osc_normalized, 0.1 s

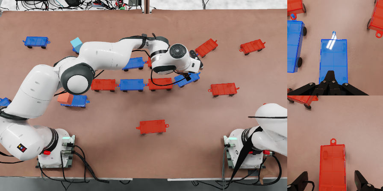R 148 -767 106, 18 36 -92, 53 -82 -21, 89. L 387 -226 90, 14 -31 -94, -91 -40 -1, 0. Camera -93 17 1041, 34 1 -94, 0 -100 -1

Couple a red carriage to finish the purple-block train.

[-0.017, -0.006, -0.023, 0.003, -0.003, -0.011, -1.00, 0.000, 0.000, 0.000, 0.000, 0.000, 0.000, 1.00]
